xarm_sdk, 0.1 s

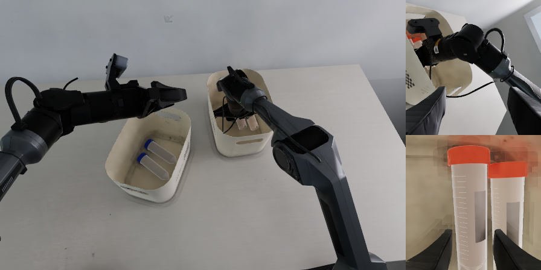R 517 -212 32, 19 -24 -95, -4 -97 23, 40. L 406 -1 307, 25 -91 -33, -48 -41 78, 61. Camera 46 -1 733, 51 -9 -85, -18 -98 0
right.set_servo_cartesian([517.0, -211.8, 32.2, 166.2, -11.1, 0.3])
right.set_gripper_position(339)
left.set_servo_cartesian([405.9, -1.1, 306.8, 112.7, -32.6, 2.7])
left.set_gripper_position(524)

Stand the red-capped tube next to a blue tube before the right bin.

right.set_servo_cartesian([520.2, -211.2, 21.7, 167.1, -10.9, -0.2])
right.set_gripper_position(328)
left.set_servo_cartesian([405.9, -1.1, 306.8, 112.8, -32.7, 2.8])
left.set_gripper_position(512)
